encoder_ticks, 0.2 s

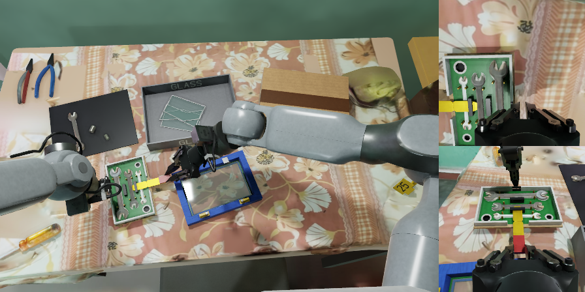R joints 28 65 -81 89 61 -18 -38, 415 158 39, -16 65 -74, 97 24 1, 20. L joints -83 -54 151 -119 15 -15 24, 371 330 33, 10 3 -99, -24 97 1, 11. Camera 117 26 916, 41 -1 -91, -4 -100 0
2370,2785,1125,3062,2748,1838,1619,20,1104,1432,3761,688,2215,1873,2320,11

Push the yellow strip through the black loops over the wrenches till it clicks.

2367,2794,1128,3060,2752,1833,1625,0,1104,1432,3761,688,2215,1873,2320,10
